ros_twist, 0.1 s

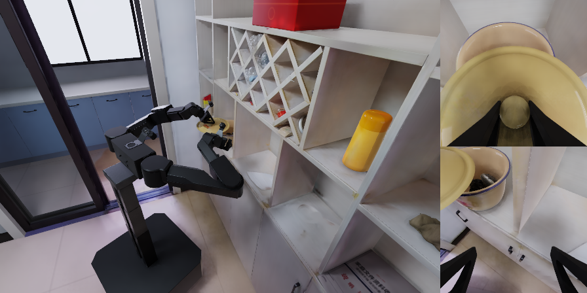R 546 -233 -256, 80 14 -59, 17 -98 1, 89. L 659 -19 -232, 66 -38 -65, -50 -86 0, 32. Base. Camera -226 -948 440, 59 57 -56, 70 -72 0

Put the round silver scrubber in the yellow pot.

right_twist: {linear: {x: -0.027, y: -0.017, z: -0.015}, angular: {x: 0.01, y: 0.01, z: -0.03}}
right_gripper: {position: 0.090}
left_twist: {linear: {x: 0.127, y: -0.026, z: -0.019}, angular: {x: -0.02, y: 0.09, z: 0.14}}
left_gripper: {position: 0.012}
cmd_vel: {linear: {x: 0.000, y: 0.000}, angular: {z: 0.00}}
